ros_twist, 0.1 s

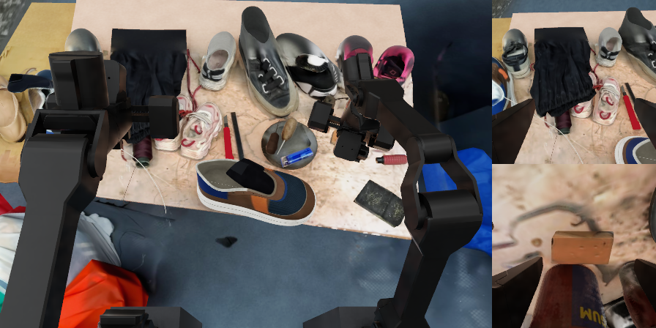R 449 -208 45, 26 -8 -96, 33 94 1, 78. L 355 228 289, 77 0 -64, -2 -100 -2, 85. Camera -11 42 803, 45 -2 -89, 0 -100 2

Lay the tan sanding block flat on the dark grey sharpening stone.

right_twist: {linear: {x: 0.008, y: 0.012, z: 0.010}, angular: {x: 0.05, y: -0.02, z: 0.02}}
right_gripper: {position: 0.078}
left_twist: {linear: {x: 0.000, y: 0.000, z: 0.000}, angular: {x: 0.00, y: 0.00, z: 0.00}}
left_gripper: {position: 0.085}
